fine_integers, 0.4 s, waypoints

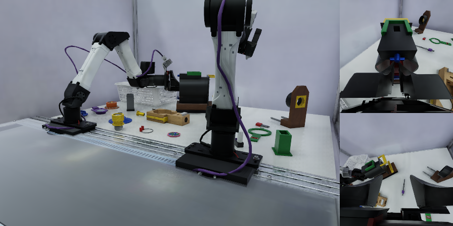R 390 -216 294, 97 13 -22, 7 -96 -26, 86. L 483 72 121, 46 -89 0, -89 -46 2, 11. Camera -598 -497 284, 83 50 -23, 51 -86 0
39011,-21627,29373,-22688,1516,-17858,8620,48313,7165,12083,15494,-9296,15396,1100

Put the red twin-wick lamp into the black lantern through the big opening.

39019,-21638,29398,-22682,1519,-17871,8620,48171,7473,11856,15458,-9304,15715,2608
